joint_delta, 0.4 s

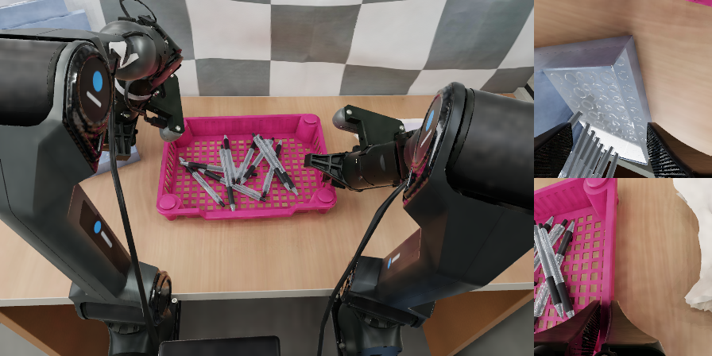R joints -21 78 -18 66 31 -73, 239 -132 44, 50 34 -80, 4 -93 -37, 7. L joints -9 89 -50 44 56 43, 295 246 105, 20 54 -81, -93 -17 -34, 59. Camera -192 1 581, 62 -3 -78, -2 -100 2

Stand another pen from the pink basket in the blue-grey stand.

R499504501491502508494 L502526431208554284501
